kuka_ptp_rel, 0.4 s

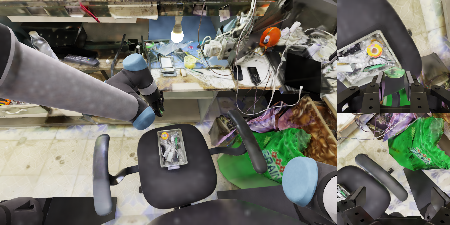R joints -203 -116 116 -89 -91 17, 325 -474 314, -3 -1 -100, -64 -76 2, 85. L joints -231 -51 111 -160 -107 -122, 424 41 -46, -13 -31 -94, 93 -36 -1, 27. Camera 53 38 561, 51 -5 -86, -5 -100 3

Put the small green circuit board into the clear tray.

L: PTP_REL {A1 -9.09, A2 7.97, A3 5.38, A4 -14.22, A5 4.30, A6 -9.09}
L: GRIP(0.1)
